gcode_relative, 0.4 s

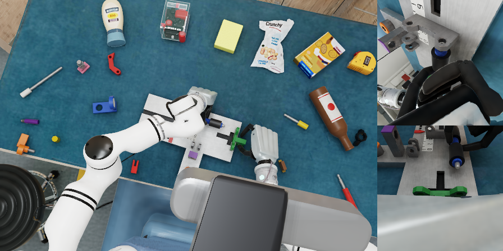R 391 -126 30, 6 76 -65, 100 -9 -1, 24, tips -30 82 134, -35 120 133, -30 80 72, -46 83 67, -64 89 60. L 430 -5 41, -56 -47 -69, 79 -6 -60, 15, tips 33 85 131, 38 115 130, 32 81 71, 49 85 65, 65 90 57. Camera 194 1 1125, 19 4 -98, 20 -98 0

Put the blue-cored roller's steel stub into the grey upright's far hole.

T1 G91 G1 X0.0 Y0.0 Z0.0 A0.0 B0.0 C0.0 S28.1
T2 G91 G1 X-1.0 Y-1.9 Z-3.1 A0.7 B0.0 C0.6 S0.0
